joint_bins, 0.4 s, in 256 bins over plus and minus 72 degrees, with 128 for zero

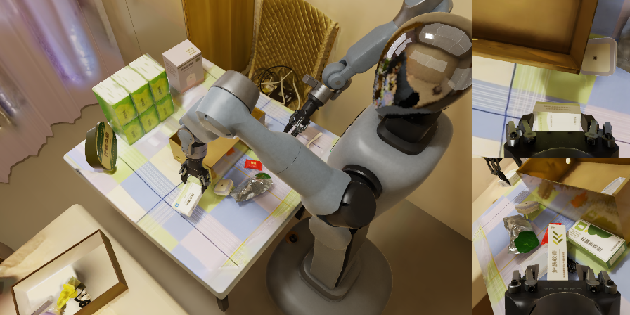R joints -124 -28 52 117 97 -6 -20, 336 -105 89, 12 74 -66, 68 -54 -49, 58. L joints 111 75 -40 -97 -80 30 34, 448 290 93, -5 23 -97, -98 -21 0, 70. Camera -27 612 1170, 35 -41 -84, -76 -66 0

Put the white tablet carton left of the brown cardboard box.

128 128 128 128 128 128 128 145 150 138 130 163 126 136 145 160
